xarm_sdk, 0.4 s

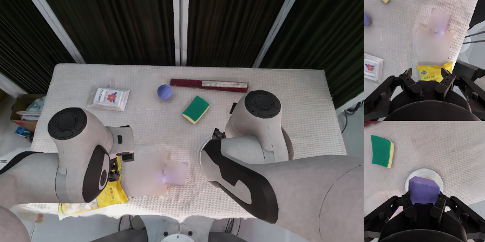R 385 -181 106, -1 0 -100, -35 -94 1, 62. L 334 182 122, 0 0 -100, -98 -20 -1, 85. Camera 193 -32 831, 36 2 -93, 3 -100 -1
right.set_servo_cartesian([385.4, -180.7, 106.4, 179.7, 0.5, -20.4])
right.set_gripper_position(618)
left.set_servo_cartesian([334.4, 181.7, 122.1, -179.7, 0.2, -78.3])
left.set_gripper_position(850)

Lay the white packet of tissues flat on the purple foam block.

right.set_servo_cartesian([366.3, -174.6, 88.3, 179.8, 0.2, -20.4])
right.set_gripper_position(218)
left.set_servo_cartesian([392.3, 203.3, 128.9, -180.1, 0.2, -82.4])
